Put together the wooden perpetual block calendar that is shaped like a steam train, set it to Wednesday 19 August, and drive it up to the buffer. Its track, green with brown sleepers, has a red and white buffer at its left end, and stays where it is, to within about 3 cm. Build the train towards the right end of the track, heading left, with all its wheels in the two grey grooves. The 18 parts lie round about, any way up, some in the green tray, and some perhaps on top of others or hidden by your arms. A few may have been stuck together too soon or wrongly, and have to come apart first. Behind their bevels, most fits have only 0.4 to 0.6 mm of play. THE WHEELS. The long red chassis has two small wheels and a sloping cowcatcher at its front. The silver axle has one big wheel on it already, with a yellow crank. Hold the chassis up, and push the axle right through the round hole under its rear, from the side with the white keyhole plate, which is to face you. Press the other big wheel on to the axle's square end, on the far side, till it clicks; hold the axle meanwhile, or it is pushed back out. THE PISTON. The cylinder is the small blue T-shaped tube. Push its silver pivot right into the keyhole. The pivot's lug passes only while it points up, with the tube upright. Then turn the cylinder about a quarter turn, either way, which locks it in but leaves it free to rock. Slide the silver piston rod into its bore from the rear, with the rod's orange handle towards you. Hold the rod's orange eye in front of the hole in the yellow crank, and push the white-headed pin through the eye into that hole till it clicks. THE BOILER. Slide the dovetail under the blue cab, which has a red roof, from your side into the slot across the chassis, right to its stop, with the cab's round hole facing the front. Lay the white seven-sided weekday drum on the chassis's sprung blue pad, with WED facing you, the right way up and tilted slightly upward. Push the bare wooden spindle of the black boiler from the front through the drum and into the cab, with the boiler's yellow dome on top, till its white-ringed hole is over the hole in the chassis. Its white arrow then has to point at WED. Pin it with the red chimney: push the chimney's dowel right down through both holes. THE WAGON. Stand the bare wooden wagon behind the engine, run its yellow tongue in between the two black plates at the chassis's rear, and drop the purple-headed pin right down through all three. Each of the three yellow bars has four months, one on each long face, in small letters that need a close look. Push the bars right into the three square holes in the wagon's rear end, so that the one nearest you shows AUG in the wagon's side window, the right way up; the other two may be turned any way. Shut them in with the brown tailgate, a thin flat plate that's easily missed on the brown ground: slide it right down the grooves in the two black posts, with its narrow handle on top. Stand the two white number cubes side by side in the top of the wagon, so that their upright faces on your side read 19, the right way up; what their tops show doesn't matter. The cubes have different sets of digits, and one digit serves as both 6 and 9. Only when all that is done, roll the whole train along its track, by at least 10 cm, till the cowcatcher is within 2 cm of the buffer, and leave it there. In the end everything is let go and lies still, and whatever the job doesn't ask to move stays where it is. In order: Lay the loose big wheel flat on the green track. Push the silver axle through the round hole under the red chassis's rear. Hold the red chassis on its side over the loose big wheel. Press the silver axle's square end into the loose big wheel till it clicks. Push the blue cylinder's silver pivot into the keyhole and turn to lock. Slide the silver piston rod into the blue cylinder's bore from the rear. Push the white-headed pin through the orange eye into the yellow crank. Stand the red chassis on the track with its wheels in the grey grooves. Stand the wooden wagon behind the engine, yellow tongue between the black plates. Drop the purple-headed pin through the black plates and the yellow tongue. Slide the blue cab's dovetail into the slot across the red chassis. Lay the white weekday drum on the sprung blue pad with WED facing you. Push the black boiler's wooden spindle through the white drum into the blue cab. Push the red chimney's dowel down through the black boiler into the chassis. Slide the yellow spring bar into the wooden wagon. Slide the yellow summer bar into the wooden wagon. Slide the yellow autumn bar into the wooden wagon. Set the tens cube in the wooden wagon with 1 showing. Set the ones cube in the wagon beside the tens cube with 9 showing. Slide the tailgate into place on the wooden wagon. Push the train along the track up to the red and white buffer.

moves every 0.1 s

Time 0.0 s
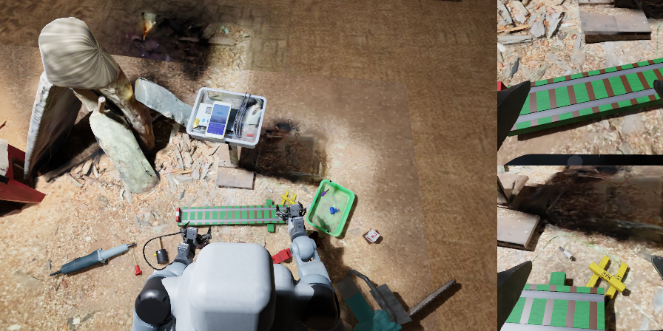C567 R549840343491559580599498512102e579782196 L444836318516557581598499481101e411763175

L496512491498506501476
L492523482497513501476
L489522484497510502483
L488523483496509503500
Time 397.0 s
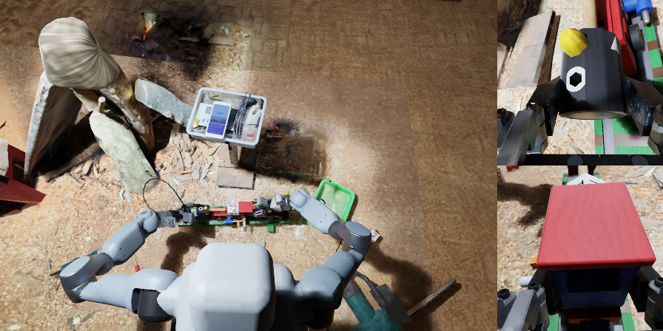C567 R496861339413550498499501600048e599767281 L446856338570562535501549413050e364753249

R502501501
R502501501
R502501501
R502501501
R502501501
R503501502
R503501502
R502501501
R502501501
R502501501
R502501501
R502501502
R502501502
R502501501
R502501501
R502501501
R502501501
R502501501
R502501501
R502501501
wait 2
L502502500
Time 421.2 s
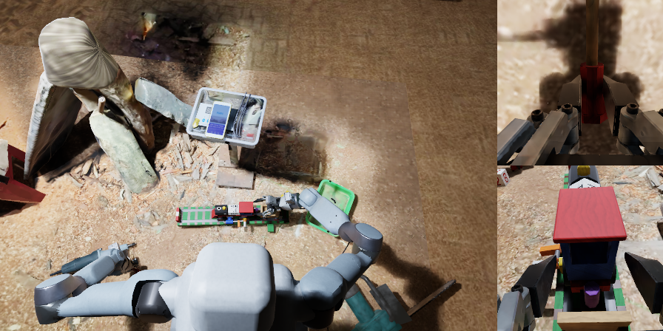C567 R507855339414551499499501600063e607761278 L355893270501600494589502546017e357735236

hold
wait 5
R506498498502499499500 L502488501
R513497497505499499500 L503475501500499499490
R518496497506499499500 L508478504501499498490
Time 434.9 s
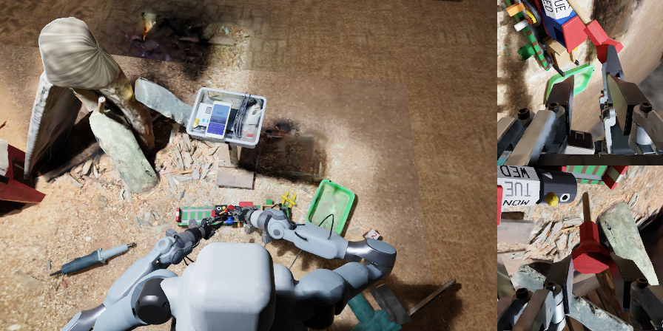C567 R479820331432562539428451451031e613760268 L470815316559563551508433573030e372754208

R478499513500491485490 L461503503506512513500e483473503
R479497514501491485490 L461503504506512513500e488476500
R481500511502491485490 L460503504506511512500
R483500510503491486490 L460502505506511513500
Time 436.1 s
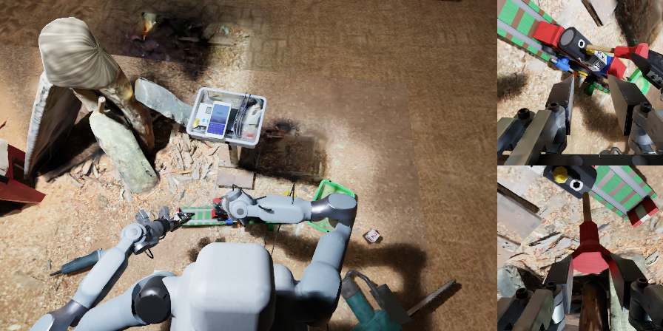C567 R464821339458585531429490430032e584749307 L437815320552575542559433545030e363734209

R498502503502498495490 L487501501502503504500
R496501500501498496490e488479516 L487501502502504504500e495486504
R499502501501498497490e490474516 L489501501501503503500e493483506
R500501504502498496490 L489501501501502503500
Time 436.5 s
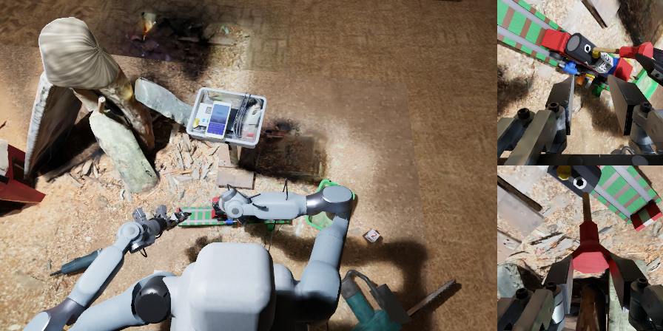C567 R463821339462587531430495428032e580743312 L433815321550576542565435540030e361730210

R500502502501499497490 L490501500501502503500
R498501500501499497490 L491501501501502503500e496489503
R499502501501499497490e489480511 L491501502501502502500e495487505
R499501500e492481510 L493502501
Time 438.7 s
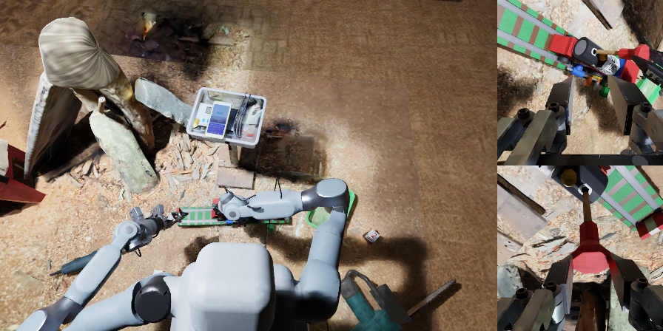C567 R463826339464587533431499427032e576736316 L429815321549577541568437537030e360727211

R502504499e501496501
R501502500e501494501
hold
hold
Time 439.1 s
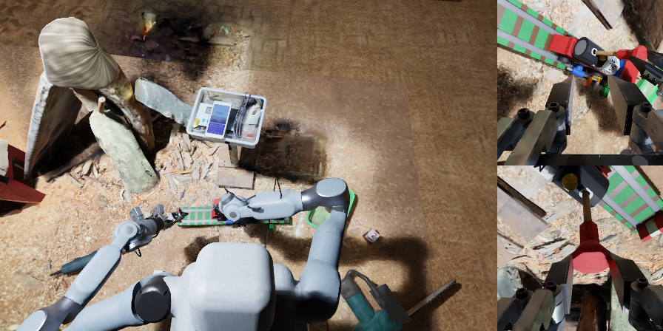C567 R463826339464588533431499427032e576735316 L429815321549577541568437537030e360727211

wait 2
R500500501
R500500501499500500490
R500500501
R500500502
R499500502499500500490
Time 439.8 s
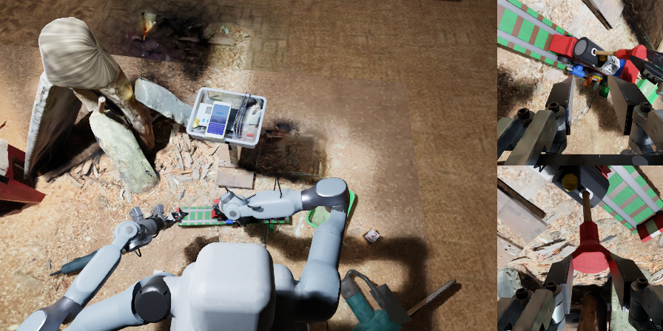C567 R463827339464588532431498427032e576735317 L429815321549577541568437537030e360727211

Re497492503
R499499502e496491504
R500500502499500499490
hold
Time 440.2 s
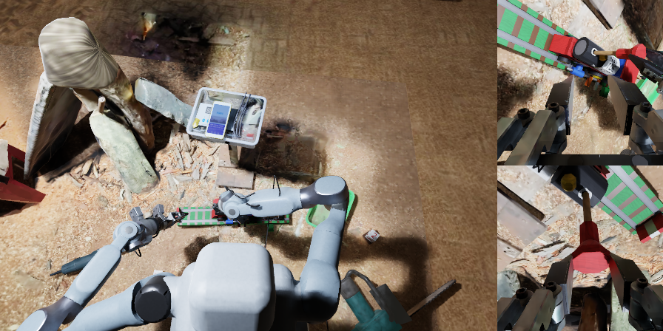C567 R463827339465589530431497428032e575733318 L429815321549577541568437537030e360727211

hold
R500500501
R500501500
hold
R500501500
R500502500
R500502500
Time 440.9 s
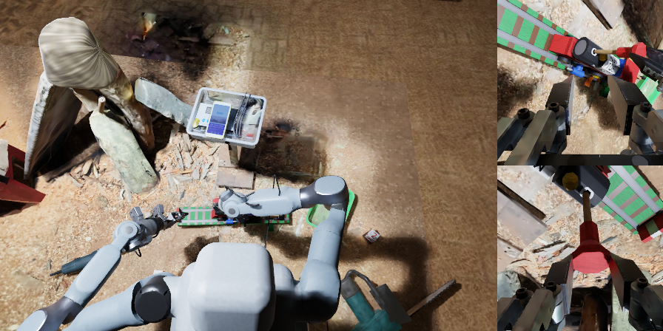C567 R463827340465589530431497428032e575733318 L429815321549577541568437537030e360727211

R500502499
R500503499
R500503499
R500503499
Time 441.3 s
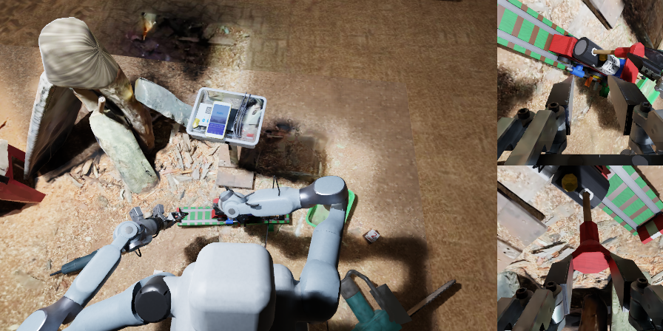C567 R463828340465589530431497428032e575733318 L429815321549577541568437537030e360727211

R500503499
R500503499
R500503500e499497501
R500502500
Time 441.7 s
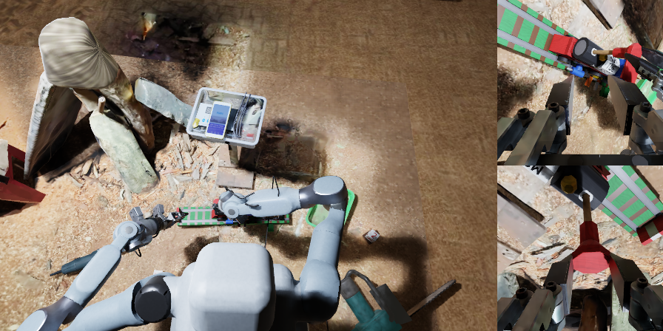C567 R463829340465589530431497428032e574733318 L429815321549577541568437537030e360727211

hold
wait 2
R500502500
R500505500
R500506499
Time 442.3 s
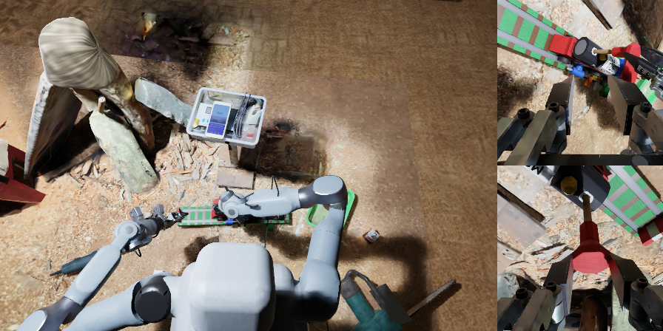C567 R463830340465589530431497428032e574733318 L429815321549577541568437537030e360727211

R500507499
R500507499501500500490
R500507499
R500507498
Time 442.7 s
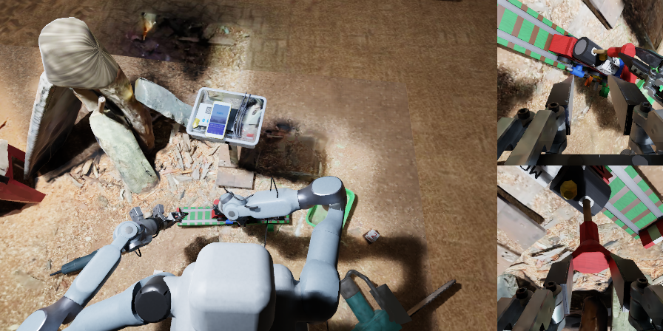C567 R463832340465588531431498428032e573734318 L429815321549577541568437537030e360727211

R500507499
R500507499
R500507499
R500507499e501510497
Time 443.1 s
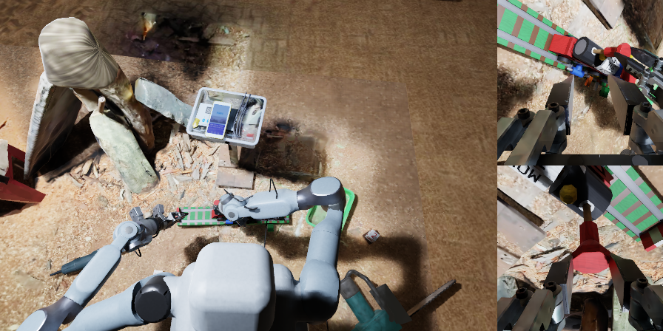C567 R463835339465588531431498427032e573736317 L429815321549577541568437537030e360727211

R500507499e502511496
R501507499
R501507499501500500490
R501507499
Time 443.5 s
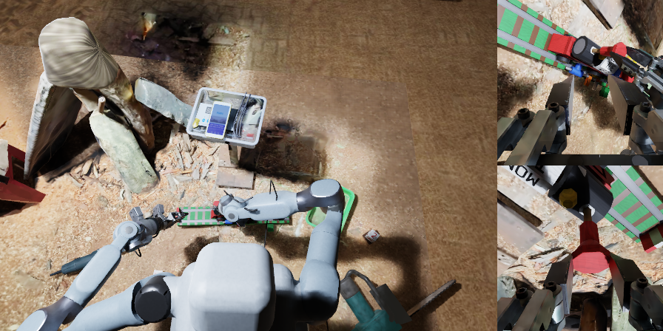C567 R462837339464588532431498427032e573739316 L429815321549577541568437537030e360727211

R502509499
R502507499
R501506499
R501505499
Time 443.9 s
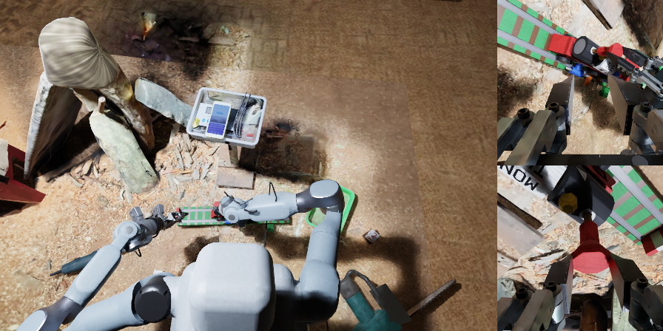C567 R462838339464588532431499427032e573740316 L429815321549577541568437537030e360727211

R501504500e502509496
R502504500e502509496
R502504500
R502504500
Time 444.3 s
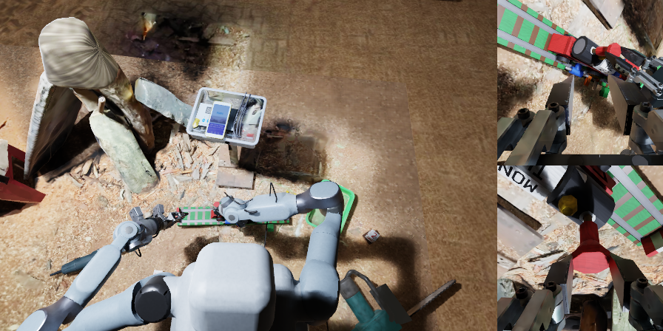C567 R462839339464588532431499427032e573742315 L429815321549577541568437537030e360727211

R502503500
R502504500
R502504500
R502504500
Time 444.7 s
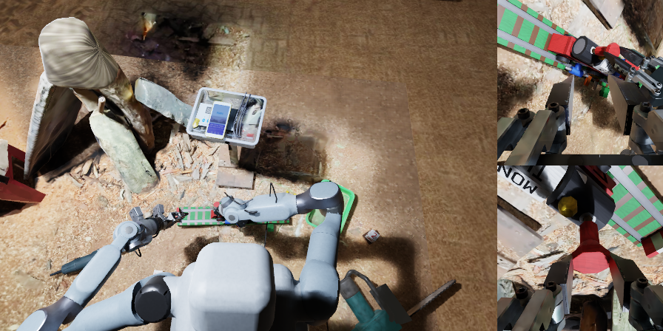C567 R462840339464588532431498427032e573742315 L429815321549577541568437537030e360727211

R502504499
R502504499
R502505500
R502506500
R503506500
R503505500
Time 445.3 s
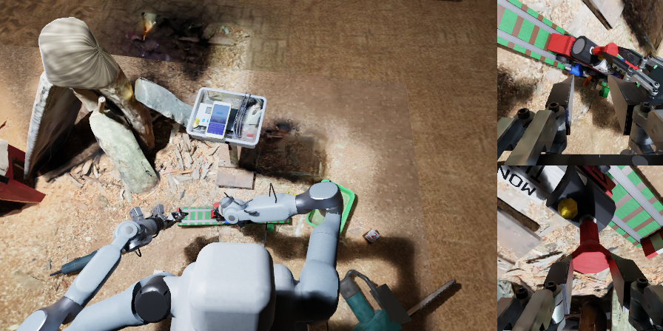C567 R462841339464588532432498427032e573743315 L429815321549577541568437537030e360727211

R500500500
R500500500
hold
hold
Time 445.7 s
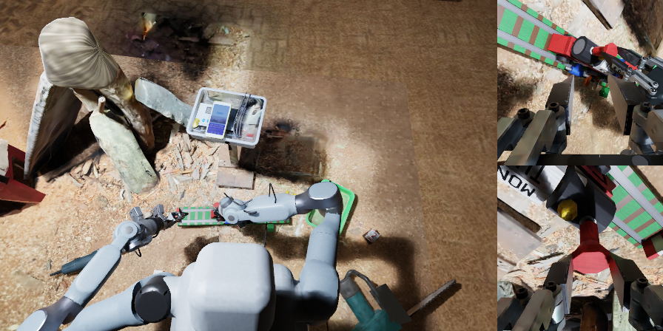C567 R462841339465588532431499427032e572743315 L429815321549577541568437537030e360727211

hold
R500500500500500500514
R500500500500500500512
R500500500500500501510
hold
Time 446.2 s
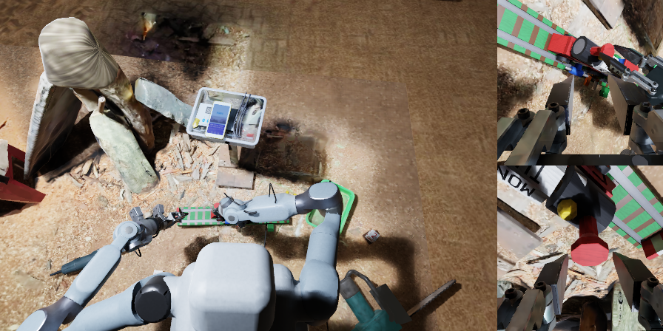C567 R462841339464588532431498427042e573743315 L429815321549577541568437537030e360727211

hold
hold
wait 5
R504488497
R509475493
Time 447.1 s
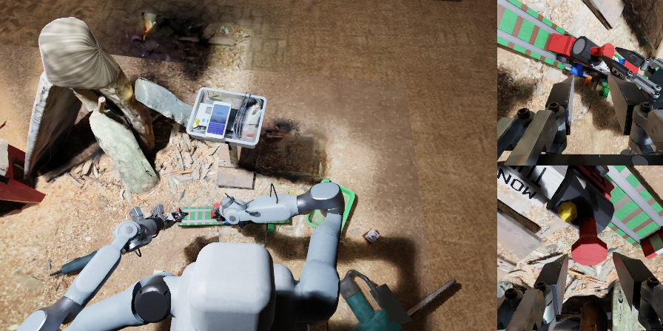C567 R462840338464588532431498428042e574743315 L429815321549577541568437537030e360727211

R511466494499501501500
R511465496498503502500
R516471502496509504482
R520477504493513506482
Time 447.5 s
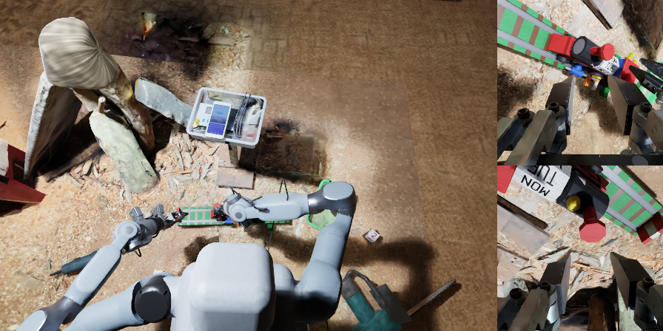C567 R469827336463588530425491435032e583737313 L429815321549577541568437537030e360727211

R523483506492515507487
R523485507492516507500
R523489505492516507500
R522491504492515508500
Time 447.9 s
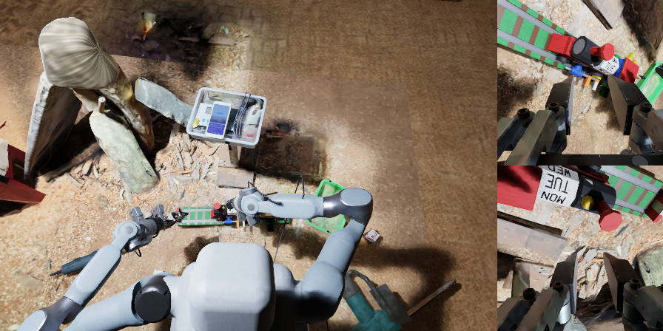C567 R479822339460587528414475455025e595736306 L429815321549577541568437537030e360727211

R523495504491515508500
R523497505491516507500
R523499505491516507500
R522500504491515507500
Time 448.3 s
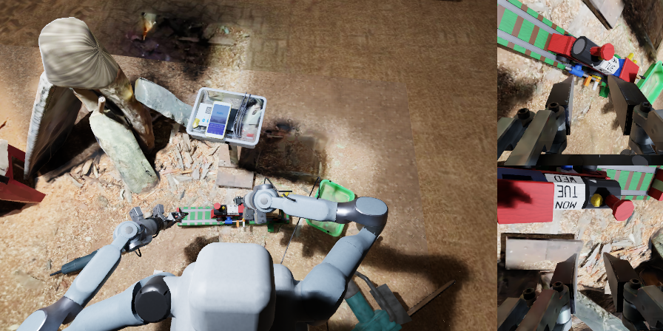C567 R488821340457586526410461479025e605737297 L429815321549577541568437537030e360727211

R524503505491515507500
R523504505492515507500e520507475
R524507505492516507500e519507475
R523508504491516508500
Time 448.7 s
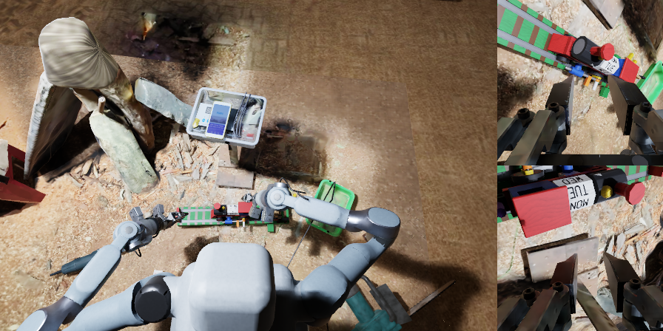C567 R497822342453584526413450504025e613738288 L429815321549577541568437537030e360727211

R525509505491516507500
R525510506491516507500
R524511506491516507500
R525512506491516507500
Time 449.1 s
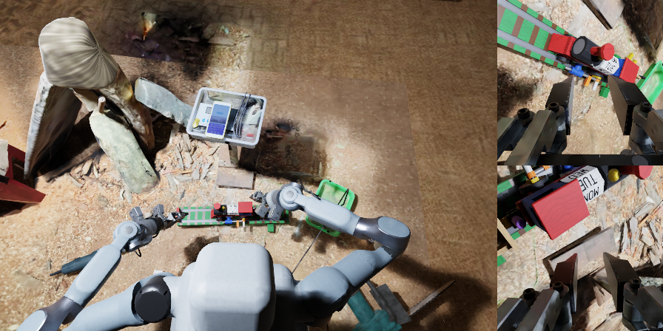C567 R506826344449582526423443530025e619739280 L429815321549577541568437537030e360727211

R525512506491516507500
R525513505491516506500
R525513505491516506500
R525513505491515507500
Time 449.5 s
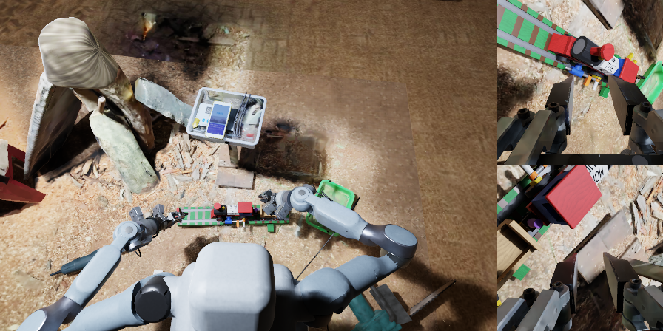C567 R515830345447580527437441551025e622739273 L429815321549577541568437537030e360727211

R526514506491515507500
R526515506491516507500
R525515505491516507500
R526515505491516506500
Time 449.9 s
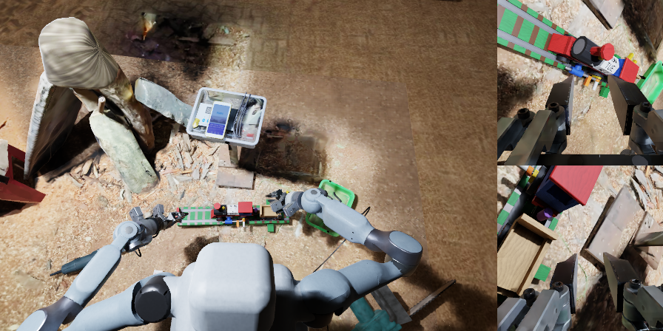C567 R525836347444578529460444572025e625739267 L429815321549577541568437537030e360727211

R526516506491516506500
R526516506491516507500e503506486
R526518505491516507500e502507487
R526519505491516507500
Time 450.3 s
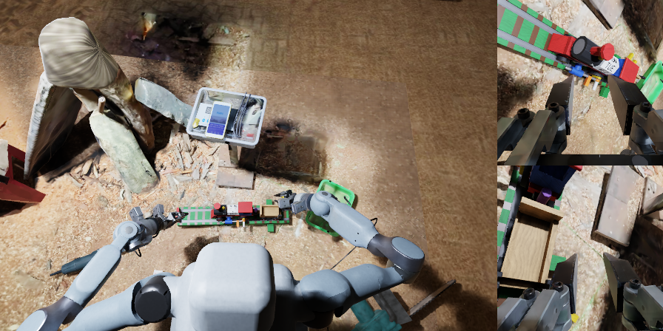C567 R535842349443576533484451586025e626741262 L429815321549577541568437537030e360727211

R525520504491515507500
R526522505491515507500
R526524505491516506500
R526525505491516506500
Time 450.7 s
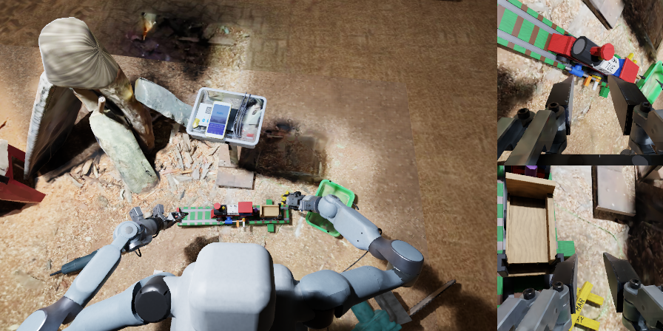C567 R545850350443574536509462592025e626743260 L429815321549577541568437537030e360727211

R524527504491515507500
R525529505492515507500
R525531505492515506500
R523532504491515506500
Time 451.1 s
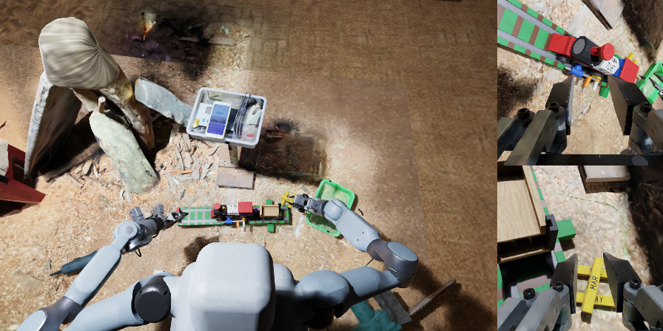C567 R554861352444572540532475591025e624747260 L429815321549577541568437537030e360727211

R515522503494509504500
R515523502495508504500
R515524504495510505500
R516527501494510504500
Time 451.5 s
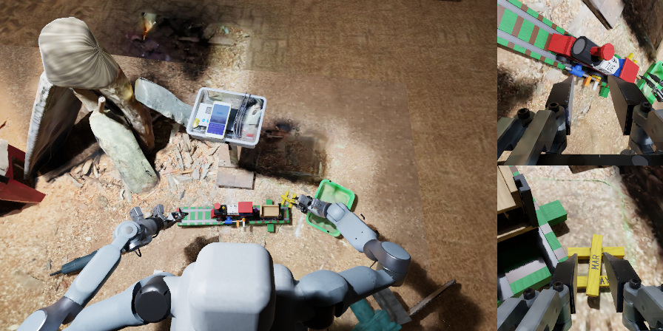C567 R560870353444572542546485587025e621753261 L429815321549577541568437537030e360727211

R513522501495508503500e491516498
R510516502497506503500e492515498
R508513502497505503500
R506512501498504502500
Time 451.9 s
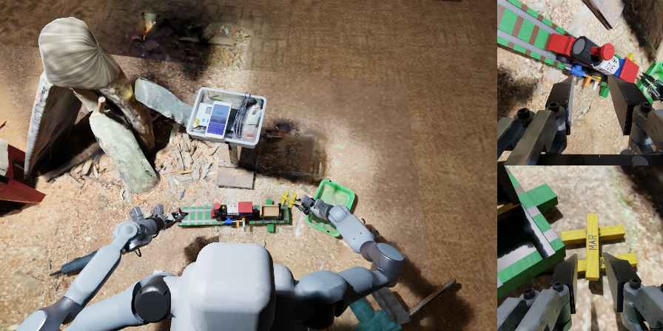C567 R564877353445572543554491584025e618757260 L429815321549577541568437537030e360727211

R504509502499503501500
R503508501498503501500
R503506502498502502500
R503507501499502502500
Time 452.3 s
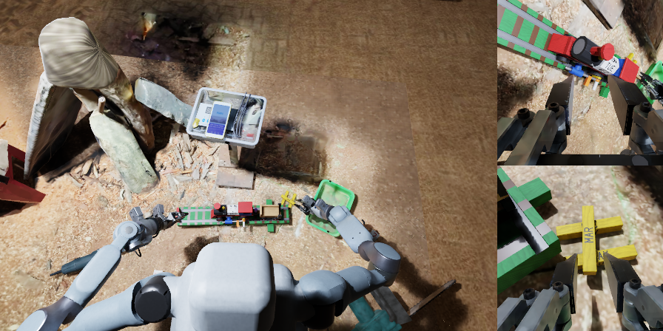C567 R566880354445572543557494582025e617759261 L429815321549577541568437537030e360727211

R503507501499503501500
R502505500
R500502501
hold
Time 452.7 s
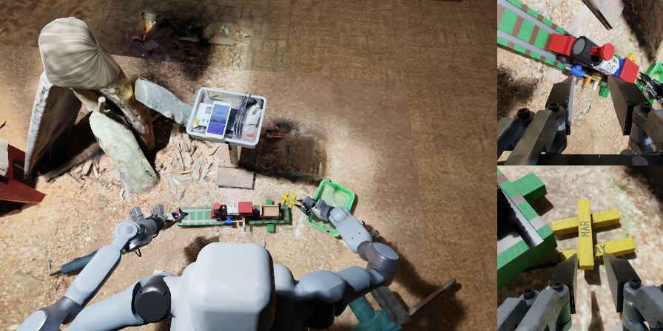C567 R567881354446572544559495581025e616761261 L429815321549577541568437537030e360727211

hold
R498500500
R498500500
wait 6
R493507504499500499500
R488512507498500499500
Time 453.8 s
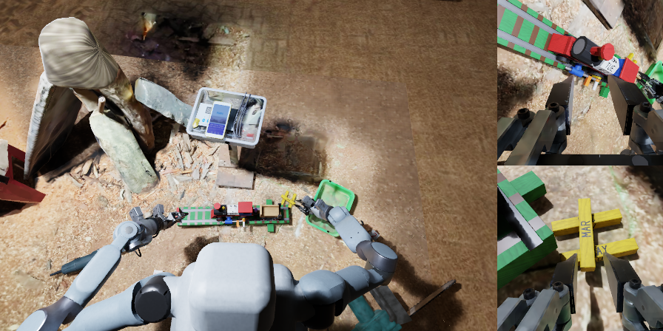C567 R565883355446572543559496581025e615762262 L429815321549577541568437537030e360727211

R486512508498500499500
R493510507
R497509505
R497508504
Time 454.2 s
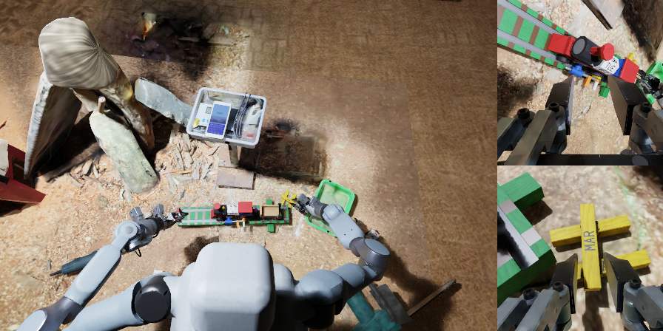C567 R561887357447573542559496581025e611765265 L429815321549577541568437537030e360727211

R497507503
R497505503
R497505504
R497505504
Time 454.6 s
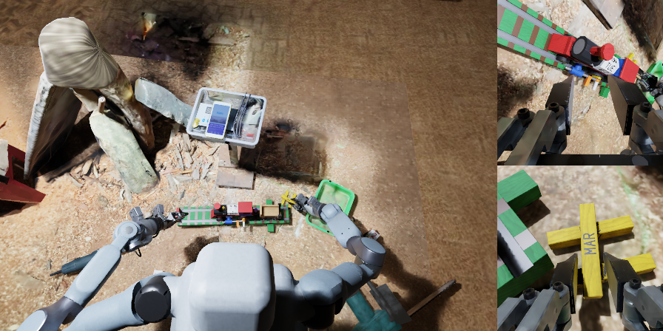C567 R559889359447573542559496581025e608767267 L429815321549577541568437537030e360727211

R497505503
R499503501
hold
R501500500500500499476
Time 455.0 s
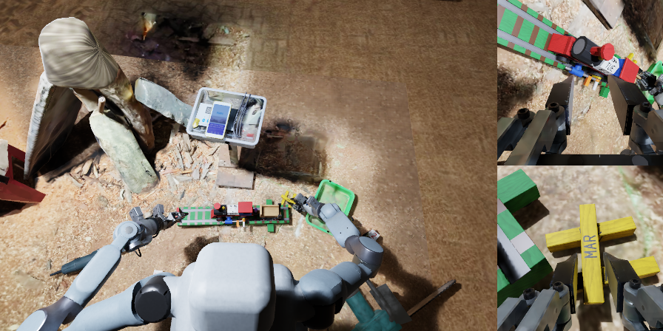C567 R559890359447573542559496581020e607768268 L429815321549577541568437537030e360727211

R501500500500500499476
R501499500500500500486
R502500500500500500487
R502500500500500499487
R502500500500500499487
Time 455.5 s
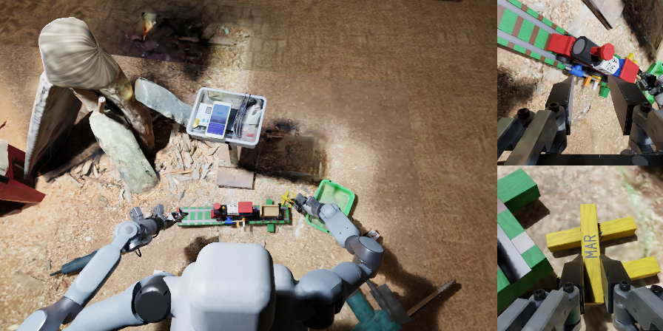C567 R559890359447574542559496581015e607768268 L429815321549577541568437537030e360727211

hold
hold
hold
hold
hold
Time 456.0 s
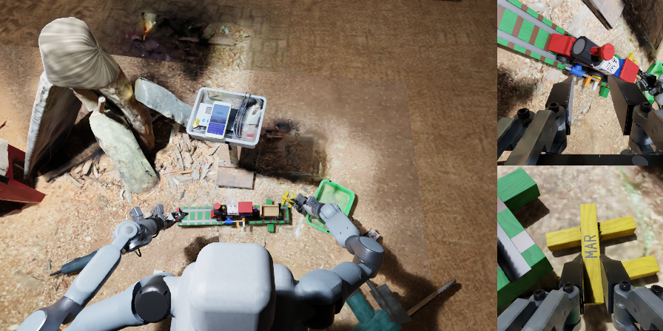C567 R559890359447574542559496581015e608767267 L429815321549577541568437537030e360727212

hold
hold
R500486500 L516484503500502504486
R500471500 L532469506499505508486
R499465500500498501490 L544466508501507508490
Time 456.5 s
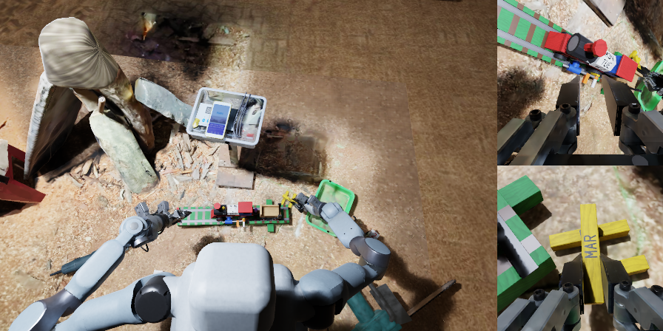C567 R560884358448575541559496581015e612763266 L436808323544581539573443536018e358724220

R495466500500496502490 L540477507501507508500
R495468499500495502490 L538484504499506507500
R497479500501497501490 L523490502500504504500
R498478499501497501490 L523498501500504505500
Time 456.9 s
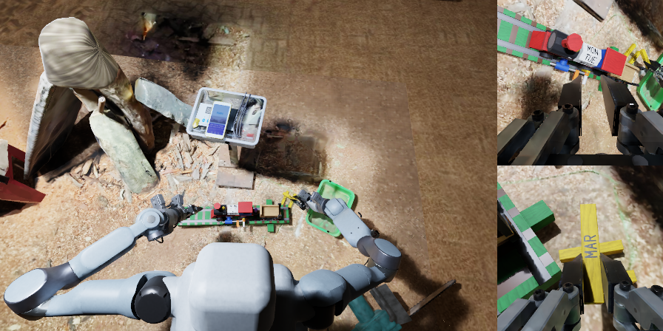C567 R559873357445574539554497584015e617757264 L448803326539584537580449532017e355714242

R498472495500495502490 L530503503499504507500
R500465496500494502490 L538502503499507508500
R499477500500496501490 L523503500499505505500
R497478497500493501490 L523506502499504505500
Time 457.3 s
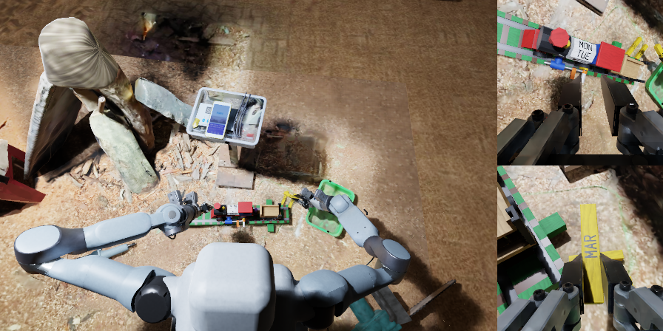C567 R559863355441573534548498588015e621751262 L460804327534588534586457527017e361701271

R497474491500490502490 L528511504498504506500
R501467492501489502490e507489495 L535512506499506508500e537495569
R501479496501493501490 L521508504500503505500e521509537
R499486497501492502490 L523509503499503504500
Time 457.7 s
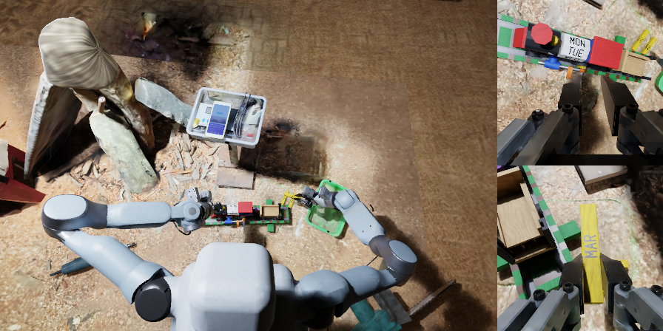C567 R559854352435572526536499593015e623748261 L471807329527591531591465523017e373699292

R498491489499488503490 L527513505499503506500
R501490492500488502490 L534514507499505507500e540517548
R501494496500493501490 L521509504499503504500e519524524
R500501495500493501490 L522511505499502504500
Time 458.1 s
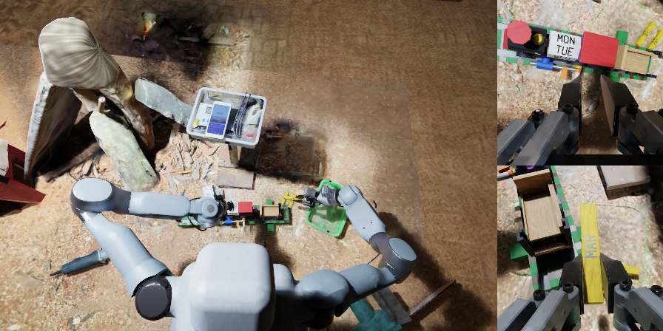C567 R559851349431570516522500598015e622748264 L481812331521593529594473519017e385704307

R499506491500490502490 L526516505499503506500
R500509490499488502490 L533518507499505507500e540527531
R502506495499493501490 L519511505499502504500e519530514
R502510498500496501490 L520514504499501503500
